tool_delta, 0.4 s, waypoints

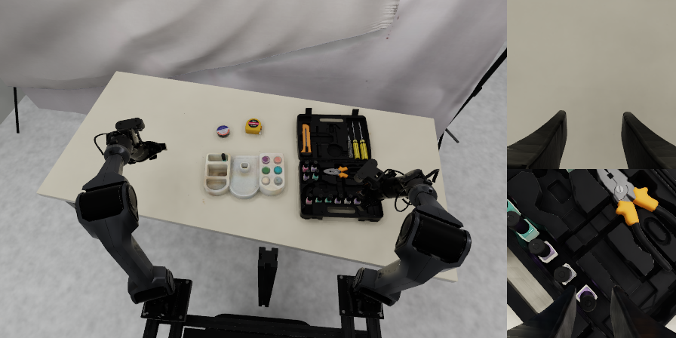R 341 874 434, -25 90 37, 72 -8 69, 25. L -372 826 546, -9 93 36, 97 0 25, 39. Camera 962, -1 86 51, 100 2 0

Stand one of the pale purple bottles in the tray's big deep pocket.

R491495506503499501501 L500500500500500500501
